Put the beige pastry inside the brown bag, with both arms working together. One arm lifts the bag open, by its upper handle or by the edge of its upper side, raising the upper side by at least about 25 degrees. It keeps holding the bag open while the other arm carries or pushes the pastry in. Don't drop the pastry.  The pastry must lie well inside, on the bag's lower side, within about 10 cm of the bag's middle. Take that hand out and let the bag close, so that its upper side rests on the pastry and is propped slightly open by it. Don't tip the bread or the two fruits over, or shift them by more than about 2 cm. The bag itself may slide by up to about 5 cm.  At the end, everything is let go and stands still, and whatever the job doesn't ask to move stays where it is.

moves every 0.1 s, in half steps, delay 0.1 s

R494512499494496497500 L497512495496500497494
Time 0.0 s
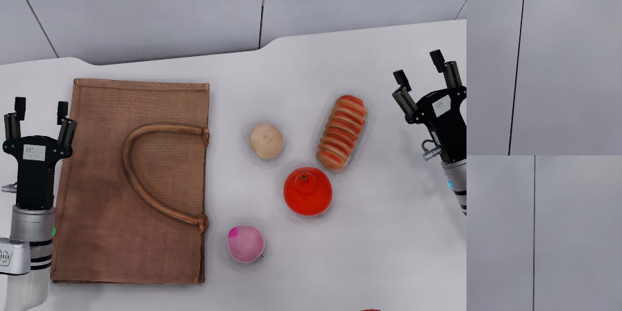C570 R563683351455458578587497549054e586674261 L434685338510458590599492486054e441674242

R494512499494496497500 L497508493493498497494
R489516496491492494500 L496514489485496495487e603542438
R479532494481484490500 L497526481473492493487e596554349
R471548490476480485500 L498542467461486489487e557540309
R473552491472480485500 L495532460460484476490e540518314
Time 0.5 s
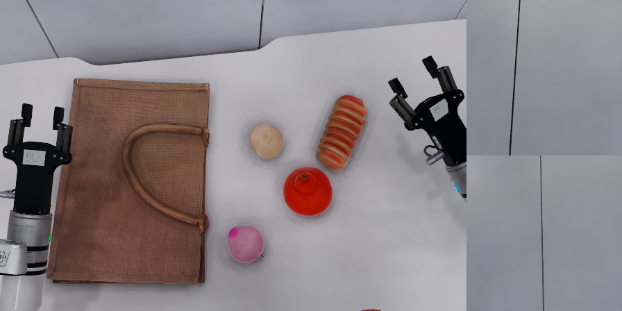C570 R561689351446469578583498556054e581675261 L433690337510469594599494487037e449679232

R480552490473482483500 L504534456459484470494e535500338
R481550490473484481500 L501548453457484478500e526488375
R483550491471484482500 L484554458460484488500
R485546491471484480500 L492550466460488496500
R490544490473486481500 L504548470462490499500
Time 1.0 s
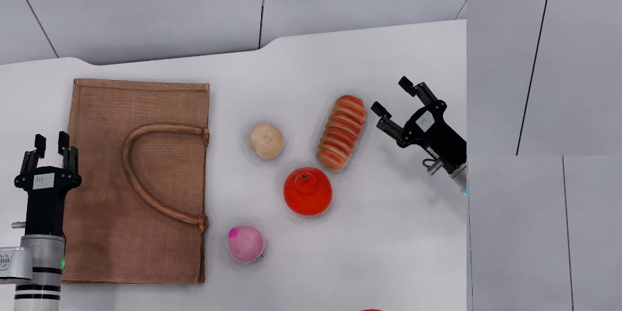C570 R557702348431499573573503569054e577675262 L435699330498501600597475502029e453678201

R490540490474488479500 L506546471461492501500
R490540490472488478500 L510544471461492501500e414470471
R485536491474488479500 L513540472462492505500
R487534493474488479500 L519540475461494503500
R481530492474488477500e477484524 L528536481463494503500
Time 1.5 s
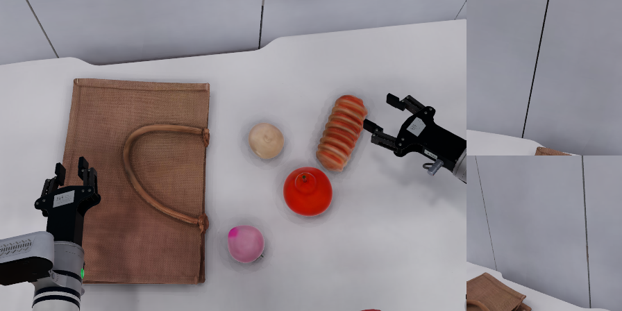C570 R555713346427530561566509574054e575673264 L440710323491535593596477518029e439673195

R481528492474490475500e471484525 L534534484464494505500e472510560
R467524490474490475500 L547532487465494503500
R460526486474488477500 L553530488465492501500
R453524481476488479500 L557526491469494502500
R455520479479490482500 L554520492473496503500
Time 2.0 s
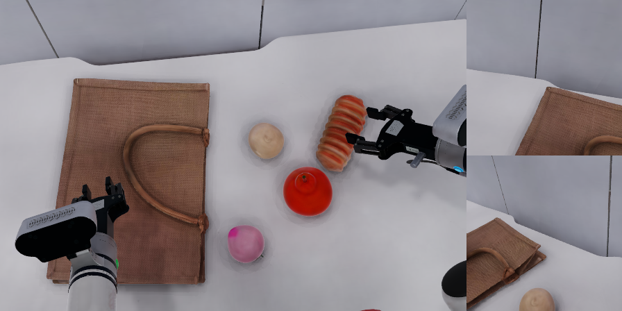C570 R549720343432558544562514577054e568670268 L449719318483563576595489530029e434676210

R457514480485492485500 L548516495479496502500e526512576
R476508487491494492500e496506489 L529508499490496500500e504500556
R480506488495496495500e507510487 L520504502493500503500
R488512488493498497500 L512506500491500504500
R484510487494498497500 L518504499491500502500
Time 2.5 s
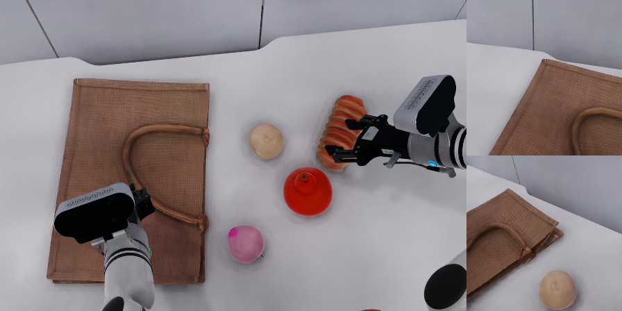C570 R541723339436569534560516579054e565670268 L456723317479573565594496534029e440678224

R486506489494498497500 L514502501e498496532
R492506490496500497500 L512504500496498499500e492492531
R489506492496498497500 L506504499495500503500
R491506492496498497500 L508502500495500503500
R491506492 L510502500
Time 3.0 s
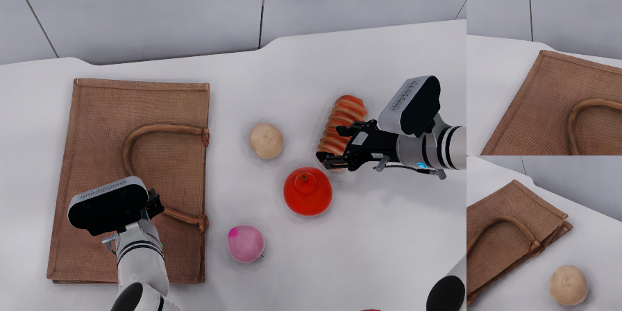C570 R538724337437572530558518579054e566672266 L459724316477576561593499536029e441678230

R491504494496498499500 L510502500496500499500
R498504498 L504502501e494494519
Le491494515
hold
hold
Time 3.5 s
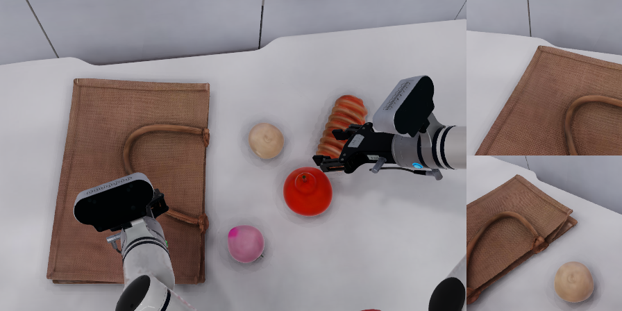C570 R537725336438573528558519579054e567672265 L460725316477577560593499536029e441677233

hold
R486512508503498496500 L495520515
R473524513507496495500 L488538530
R458536516509496496500e511512484 L482548539502498500500
R457542520509496498500 L482550543
R459540521507496497500 L484548542
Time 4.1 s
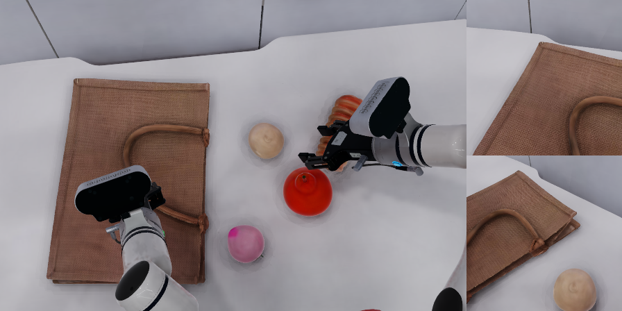C570 R531730339439574530556512582054e568673264 L458733322477577560593500536029e441677234

R459538521509496496500 L486546542
R459532521509496496500 L489542539
R471532515507496497500 L491534535
R473524513507496497500 L495528528
R482514509 L499516518
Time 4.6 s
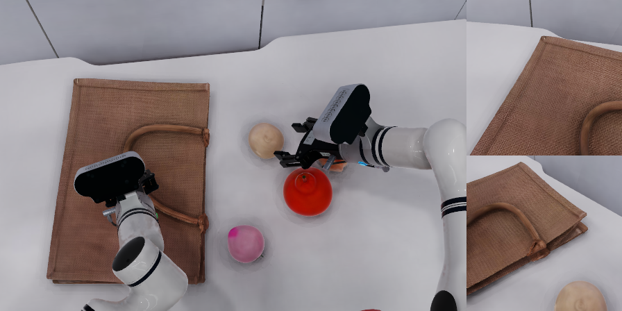C570 R522740344441574533553504585054e567673264 L454744331476577560593500537029e441676239

R486510508502498498500e513500505 L499514516
R489510506504498499500e518500503 L499514516
R500512508 L497512514
R501512504 L500508512
R496508501502498498500 L500508510500498500500
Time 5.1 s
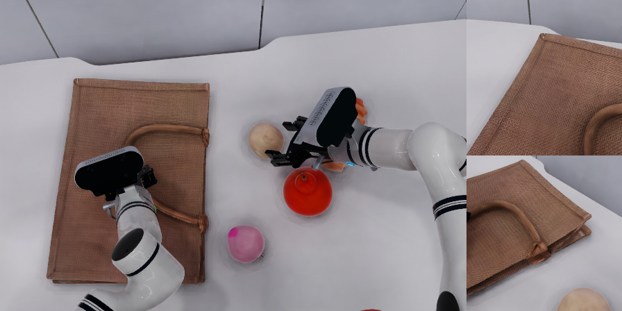C570 R519743346441573534552502586054e569673265 L452748334476576560593500536029e442675241

R493504505 L500508508
R493508503e515498505 L502506511
R493508503e519498506 L498506510
R505504505 L500504508
R506502503 L501500504500500498494
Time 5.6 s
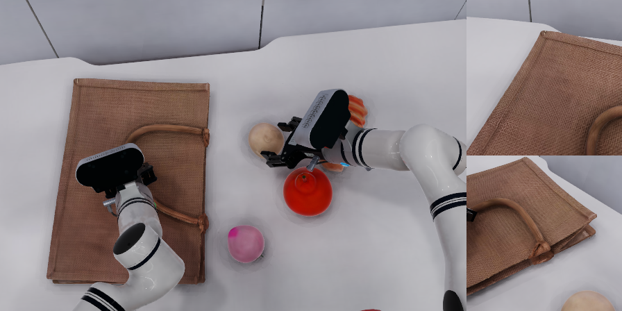C570 R517744346441573534550500586054e571672266 L452751336476577559593501537029e443675243

L501498504500500498494
L500498502502500500487
L500498502502500500487
L502500500500500500488
L502500500500500500491
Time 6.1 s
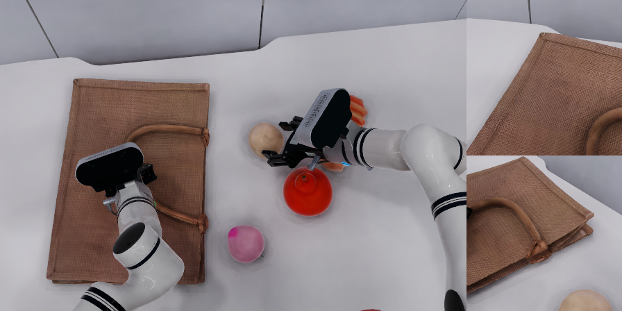C570 R518744347441573534551500586054e571672266 L452750336476576560593500537013e443675243

L500500500500500500493
L500500500500500500494
L498500500500500500495
L500500500500500500495
L500500500500500500504
hold
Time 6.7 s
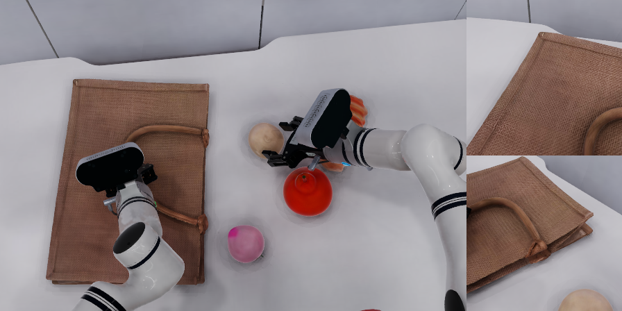C570 R518745347441573534551500586054e571672266 L452750336476576560593500537010e444675243

hold
hold
R496512501 L500490500500500508500
R491526504502498500500 L500480500499500514500
R487528506 L506460501499500524500
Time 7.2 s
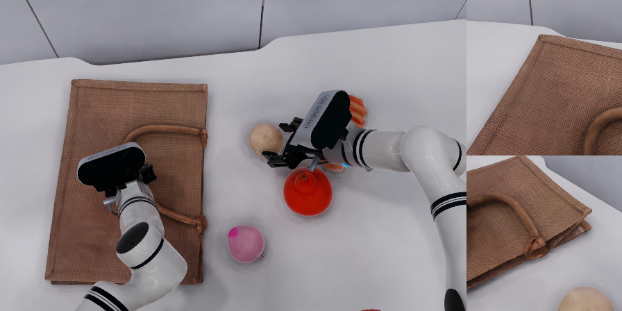C570 R517747346441573534551500586054e571671267 L451749336473576560593504537010e445675244

R488524510 L508442502502500533500
R490518508 L514430503501500535500
R493512505 L514424503502500533500
R495504503 L513448505502502521500e516484534
R495500503500500498494 L511450504501502516500e509480536
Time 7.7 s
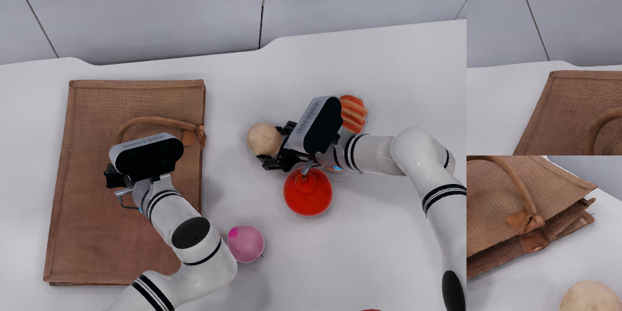C570 R516752348441573534550500586054e570668271 L452735336453566559588528538010e453673250

R498498502500500498494 L499434504500498522500
R498498502500500500487e510500502 L503430507502500523500
R496500499500500500487e512500502 L505432505501500518500
R502500500500500500487 L499426504501500518500
R502500500500500500494 L497428504501500516500
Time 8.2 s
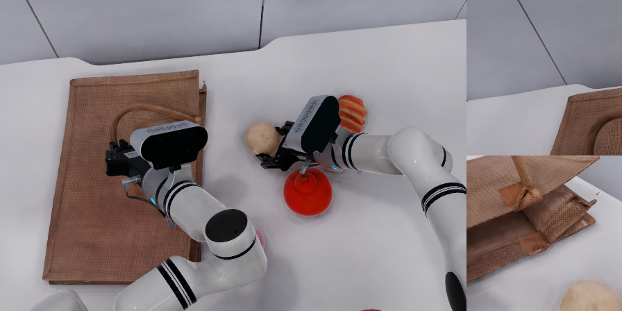C570 R515752348441573535551500586051e571668272 L452720336442557559582544538010e456669257

R498500498500500500494 L489430504502500513500e490476529
R498502498500500500494 L481428504502500509500e483476527
R498502500500500500504 L477430506500500508500
L469438504
L465446503
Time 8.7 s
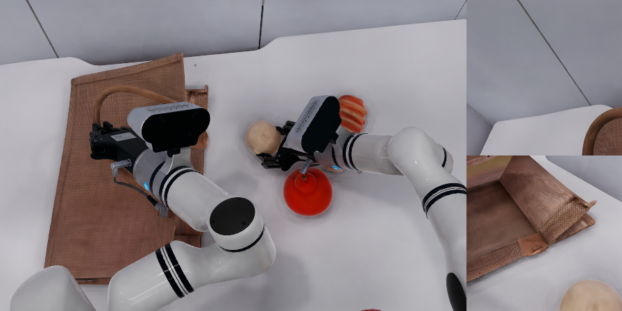C570 R515752348442573535551499586051e571668272 L449703336438551559577551537010e454665262

L465454503
L469464500
L473474501501498496500e487504493
L475482501499498494500e490508490
Re512498502 L480490498
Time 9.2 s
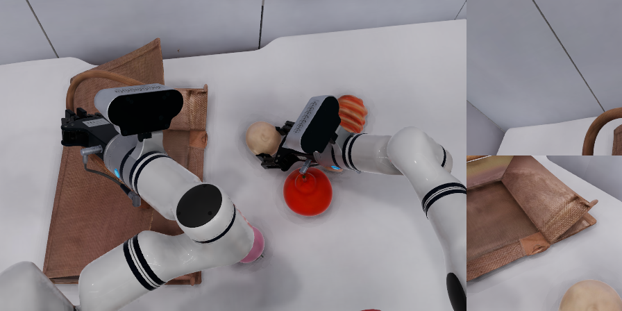C570 R515752348442573535551499586051e571668272 L442693337438552559578550538010e449663263

Re514498503 L486492499501500496500
R504500501 L486492499
L486492499
L486494499500498498500
R496500497 L486494499499498496500e502508492
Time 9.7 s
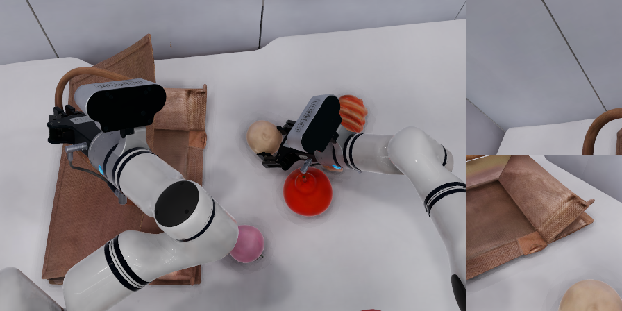C570 R516752348442573535551499586051e572668272 L439691337439554559579548538010e446663262

L488494500e504510491
L496498499
hold
hold
hold
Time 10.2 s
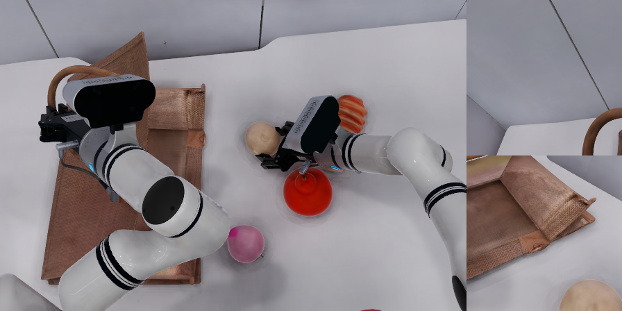C570 R515752348442573535551500586051e573668272 L437690337440555558580547538010e446664261

R498488502
R496478501
R483464495
R472454488500502500500
R444448473502504502500
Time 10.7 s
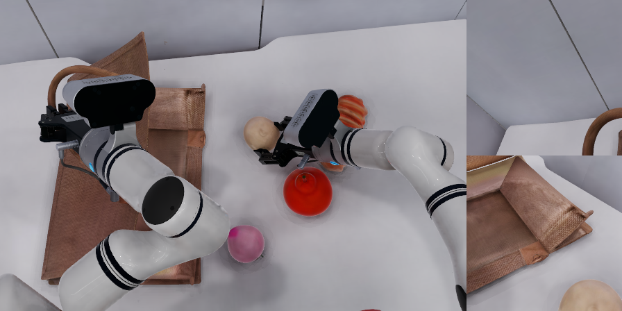C570 R513746348442573536552500585051e574670269 L437690337440555558580547538010e446664261

R426452459502504502500
R421474454502504502500e488518469
R428492460502504500500e488512479
R443498469502504500500
R436506472502504502500
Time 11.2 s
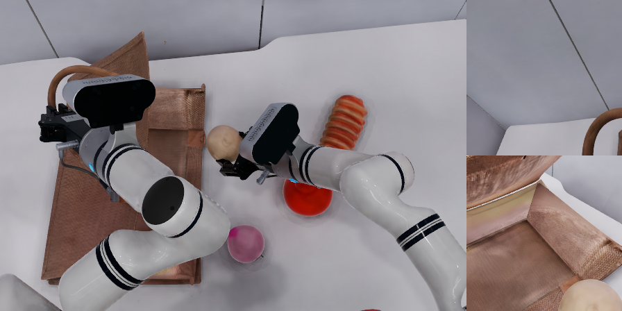C570 R497738340443572539556500583051e571674262 L437690337440555558580547538010e446664261

R433518469502504502500
R440520474502504500500
R448526484504504501500
R451534489
R466532496502500500500
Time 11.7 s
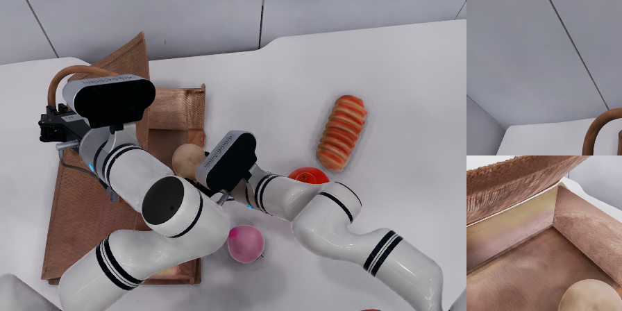C570 R482745333444571542561500579051e568673264 L437690337440555558580547538010e446664261

R475520503
R485514503
R489508502502500500500
R494502501502502500514
hold
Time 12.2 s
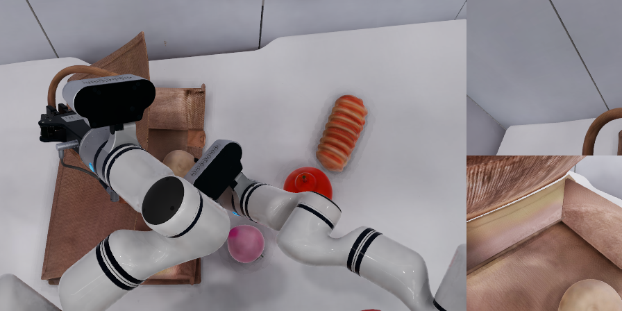C570 R478750333444571543561500579051e564670268 L437690337440555558580547538010e446664261

hold
R496498497
R496498497
hold
R503506496
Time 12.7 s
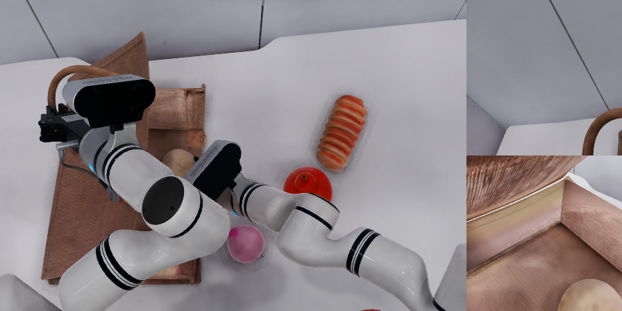C570 R478749333444570544561499579053e564670268 L437690337440555558580547538010e446664261

R507512493
R512514492e513498507
R514512490e517498507
R519502497
R517500495
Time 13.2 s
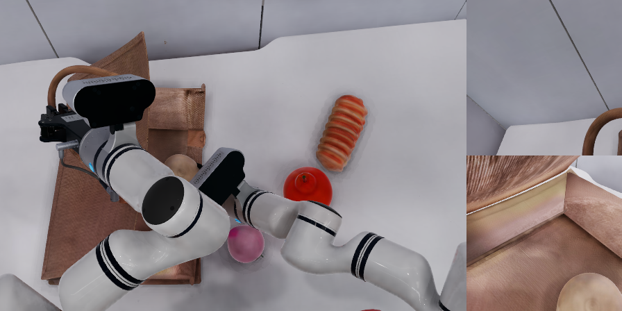C570 R479751330444570544561500579054e566670268 L437690337440555558580547538010e446664261

R524502490
R527504487
R522504492
R520504494e522498504
R518500491e523498506
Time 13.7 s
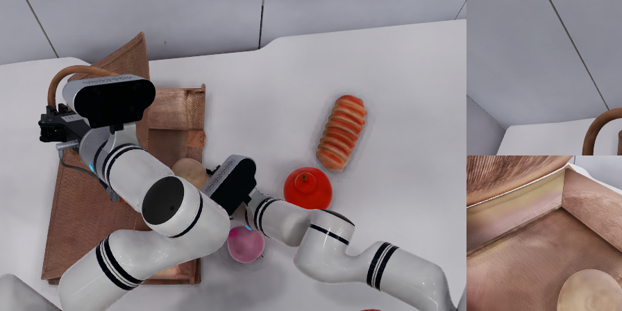C570 R483752327444570544561500579054e572672266 L437690337440555558580547538010e446664261

R516498501
R515490499
R518478493
R515484497
R512500502
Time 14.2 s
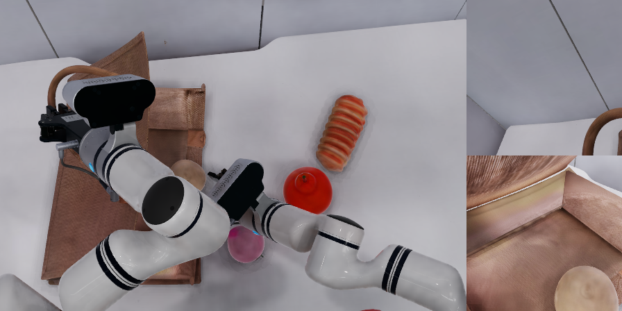C570 R486749325444570544561500579054e576672266 L437690337440555558580547538010e446664261

R506502501
hold
hold
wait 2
R500500500500498500494
R498500498500498500494
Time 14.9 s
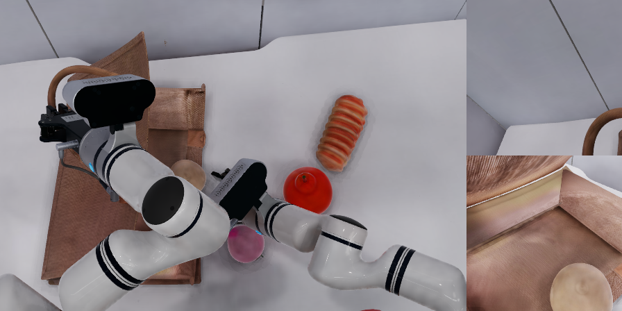C570 R487749325444570544561500579053e577672266 L437690337440555558580547538010e446664261

R496498499500498500487
R494500497498498500487
R494500497498498500487
R498500502500498498487
R488502510500498498487
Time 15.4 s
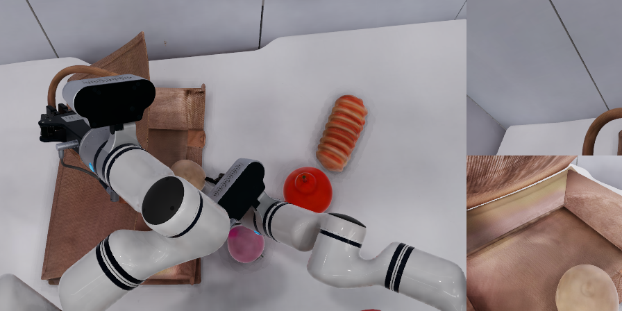C570 R486748325443571542560500580033e577671267 L437690337440555558580547538010e446664261

R476502518500500500487e472480527
R466496518500500502488e466478530
R466494520502496500492
R466498518
R466498518
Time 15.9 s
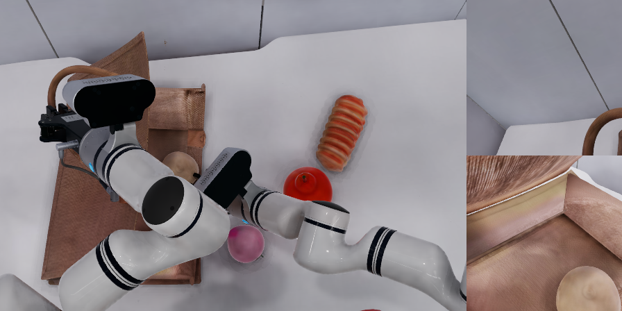C570 R481749330444571542560500580014e571668272 L437690337440555558580547538010e446664261

R483486503
R502476488
R528466481
R545460478
R559444470500502498540
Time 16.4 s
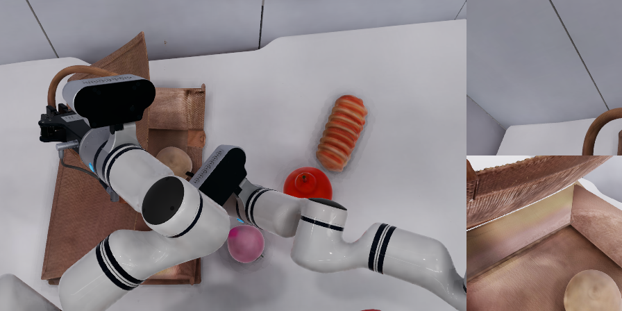C570 R480743327442570541559500581013e574667273 L437690337440555558580547538010e446664261

R570434463500502498540e589494493
R575428459500502498528
R579430462501502496509
R565442470
R552456475e545496480
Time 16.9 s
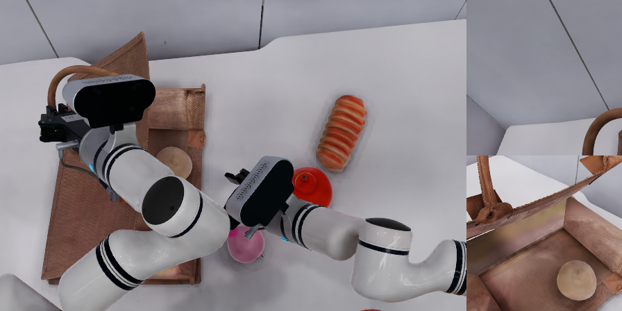C570 R495724317443570542559500581053e593665271 L437690337440555558580547538010e446664261

R529480485e524504482
R509498494
R502504498
hold
hold
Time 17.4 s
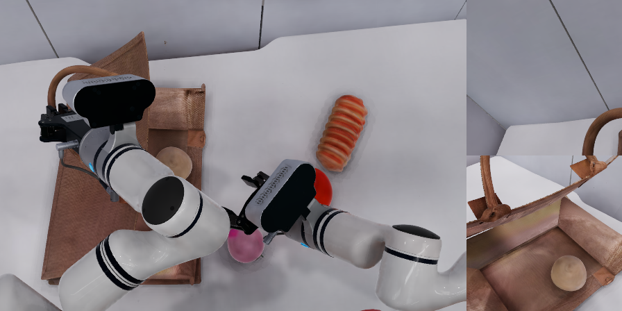C570 R500720314444571542560500580053e598665269 L437690337440555558580547538010e446664261

L514516501
L527530499
L537550499502502492500
L535562499501502486500
L529558497500502488500
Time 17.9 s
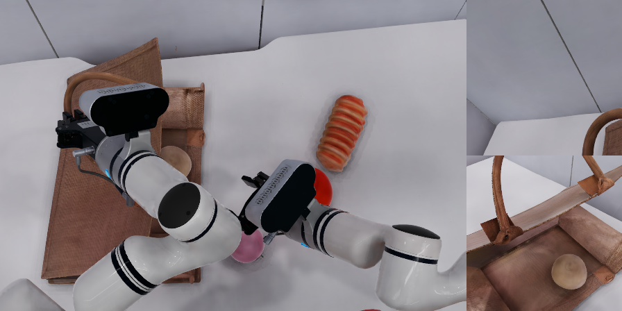C570 R500720314444571542560500580053e598665269 L442697337442556559581544539009e449666259

L523562496499500485500
L521570498500500480500
L517564497500500480500
L513564496500500480500
L513572496499502475500e477512473
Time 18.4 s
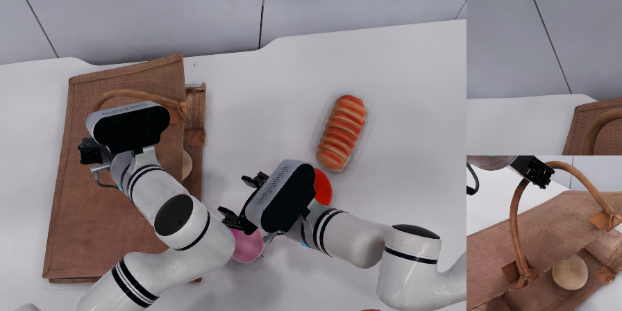C570 R500720314444571542560500580053e598665269 L447713337451564559587530539009e449671253

L507562495498502477500e476508477
L503560496498500477500
L504568499499500473500
L502552498500500480500
L501550496500498478500
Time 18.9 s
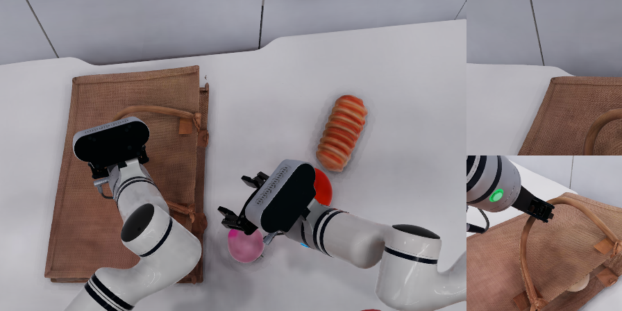C570 R500720314444571542560500580053e598665269 L450729337467573559592511537009e444673246

L504560499499500471500
L501558496499500473500
L500544498500500478500e493508472
L500530498499500484500e506510477
L503522496498498487500
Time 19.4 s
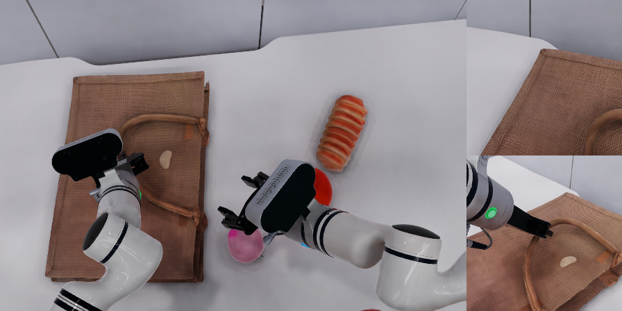C570 R500720314444571542560500580053e598665269 L451740337483578560593491537009e440675240

L505512495499498494520
L505506495499500496520
L502502498500500498515
hold
L504502499e491496504
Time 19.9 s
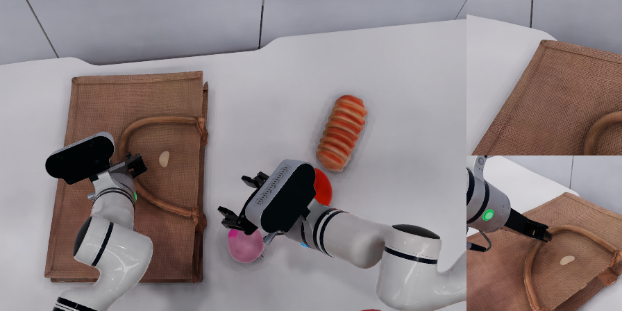C570 R500720314444571542560500580053e598665269 L451742337486579559592488538028e444677237

Le489496506
L498498502
L501486494
L505474487
L505452474
